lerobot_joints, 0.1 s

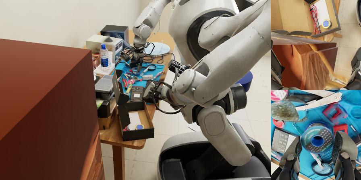R joints -112 12 83 -128 -7 15 44, 260 -328 44, 14 9 -99, 50 -87 -1, 55. L joints 51 43 -22 -128 82 -16 52, 213 323 261, 28 -71 -64, -86 11 -50, 120. Camera 349 1063 786, -5 -84 -54, -100 6 0
{"right_j1.pos": -112.1, "right_j2.pos": 11.8, "right_j3.pos": 82.9, "right_j4.pos": -128.2, "right_j5.pos": -7.5, "right_j6.pos": 15.3, "right_j7.pos": 43.8, "right_grip.pos": 45, "left_j1.pos": 50.9, "left_j2.pos": 43.0, "left_j3.pos": -22.1, "left_j4.pos": -128.3, "left_j5.pos": 82.1, "left_j6.pos": -15.6, "left_j7.pos": 51.6, "left_grip.pos": 100}

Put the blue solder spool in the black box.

{"right_j1.pos": -101.1, "right_j2.pos": 17.0, "right_j3.pos": 74.9, "right_j4.pos": -131.0, "right_j5.pos": -2.5, "right_j6.pos": 14.4, "right_j7.pos": 42.6, "right_grip.pos": 30, "left_j1.pos": 50.9, "left_j2.pos": 43.0, "left_j3.pos": -22.1, "left_j4.pos": -128.3, "left_j5.pos": 82.1, "left_j6.pos": -15.6, "left_j7.pos": 51.6, "left_grip.pos": 100}
